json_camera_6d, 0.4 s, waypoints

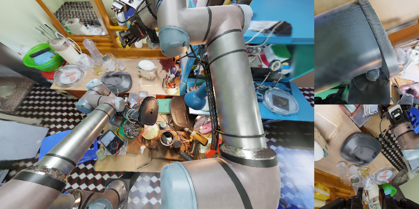R -145 -287 431, -66 2 75, -62 55 -56, 30. L -228 74 714, 44 62 64, 51 -77 39, 77. Camera 790, -2 -41 -91
{"right": {"position": [-0.145, -0.287, 0.431], "rotation": [0.422, 0.836, 0.350, -0.624, 0.548, -0.556], "gripper": 0.030}, "left": {"position": [-0.228, 0.074, 0.714], "rotation": [-0.736, -0.157, 0.659, 0.511, -0.767, 0.388], "gripper": 0.077}}

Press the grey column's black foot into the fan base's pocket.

{"right": {"position": [-0.145, -0.288, 0.431], "rotation": [0.422, 0.836, 0.350, -0.625, 0.548, -0.556], "gripper": 0.030}, "left": {"position": [-0.227, 0.076, 0.716], "rotation": [-0.735, -0.150, 0.661, 0.511, -0.763, 0.396], "gripper": 0.036}}
